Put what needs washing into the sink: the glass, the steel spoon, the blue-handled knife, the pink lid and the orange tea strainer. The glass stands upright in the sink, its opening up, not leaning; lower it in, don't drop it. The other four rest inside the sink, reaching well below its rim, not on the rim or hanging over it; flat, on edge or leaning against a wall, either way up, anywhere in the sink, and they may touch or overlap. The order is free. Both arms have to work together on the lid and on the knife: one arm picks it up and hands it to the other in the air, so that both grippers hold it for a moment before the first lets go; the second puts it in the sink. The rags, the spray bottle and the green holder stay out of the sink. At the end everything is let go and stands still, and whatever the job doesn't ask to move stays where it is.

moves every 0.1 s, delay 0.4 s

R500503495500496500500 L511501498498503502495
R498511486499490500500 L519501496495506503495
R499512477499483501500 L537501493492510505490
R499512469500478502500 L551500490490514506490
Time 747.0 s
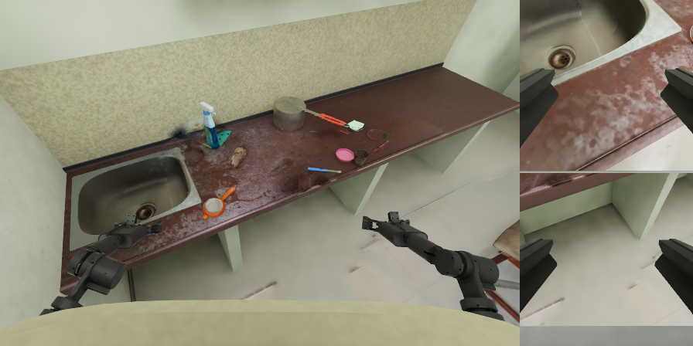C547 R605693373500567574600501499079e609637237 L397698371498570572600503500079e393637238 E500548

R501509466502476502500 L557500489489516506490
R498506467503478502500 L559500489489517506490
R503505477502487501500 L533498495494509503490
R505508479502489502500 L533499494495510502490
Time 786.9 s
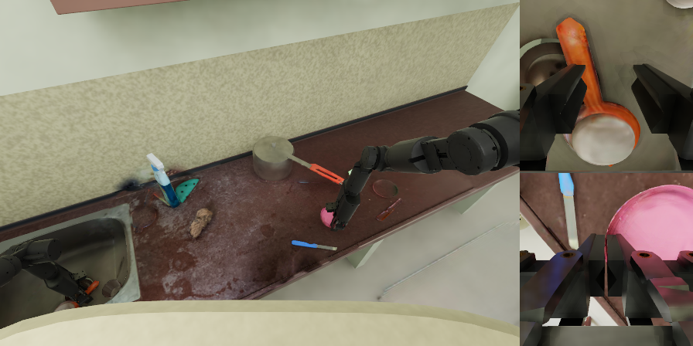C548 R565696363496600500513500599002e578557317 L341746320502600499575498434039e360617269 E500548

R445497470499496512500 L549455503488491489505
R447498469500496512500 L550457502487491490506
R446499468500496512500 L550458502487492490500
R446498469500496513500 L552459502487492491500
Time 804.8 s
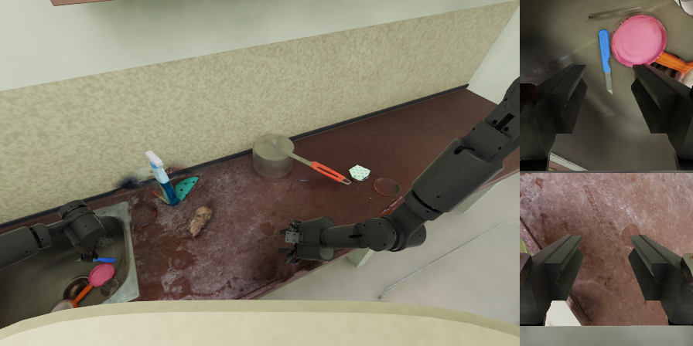C548 R517672339460583537514465593041e585538317 L354712351468594513489510401038e354609280 E500548

L503500499
hold
hold
hold
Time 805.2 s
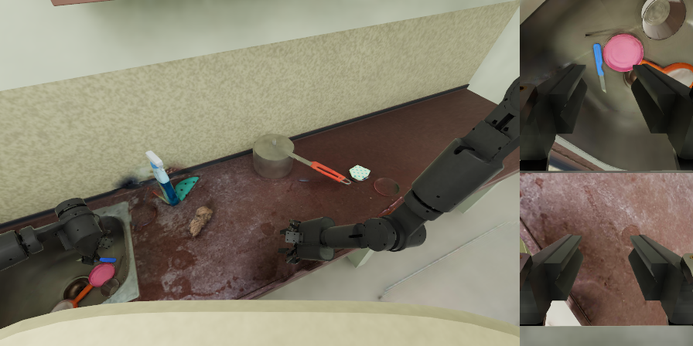C548 R517672339460583537514465593041e585538317 L364702345469594513488510401038e351608276 E500548

hold
hold
hold
hold
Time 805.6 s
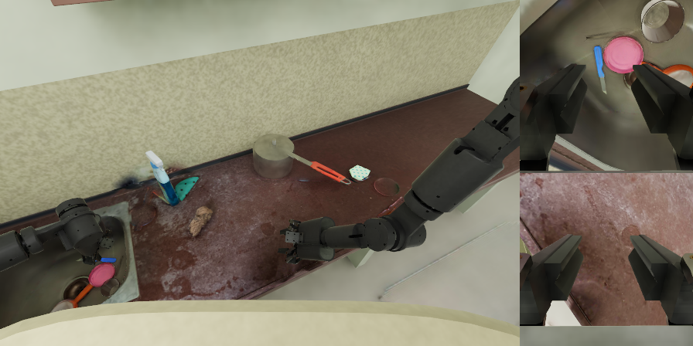C548 R517672339460583537514465593041e585538317 L365702345469594513488510401038e352609276 E500548

hold
hold
hold
hold
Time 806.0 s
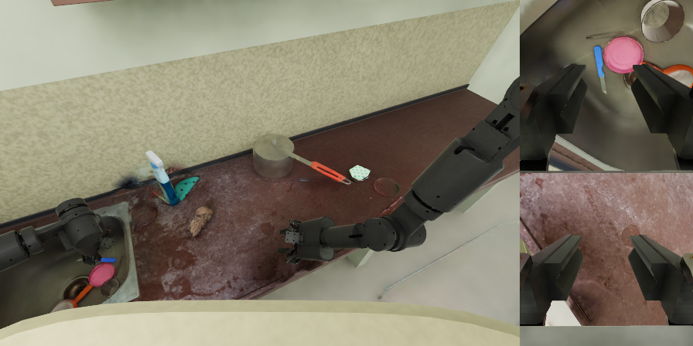C548 R517672339460583537514465593041e585538317 L365702345469594513488510401038e352609276 E500548

hold
hold
hold
hold
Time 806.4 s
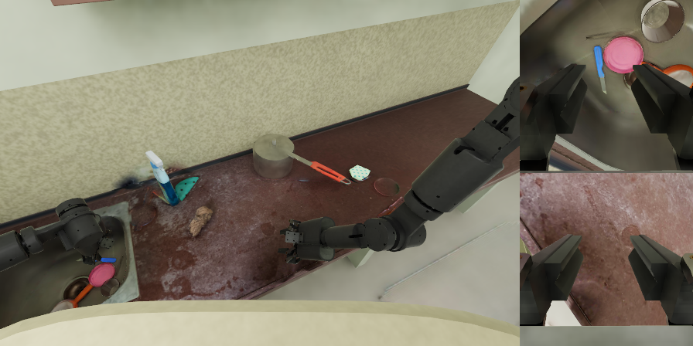C548 R517672339460583537514465593041e585538317 L365702345469594513488510401038e352609276 E500548

done
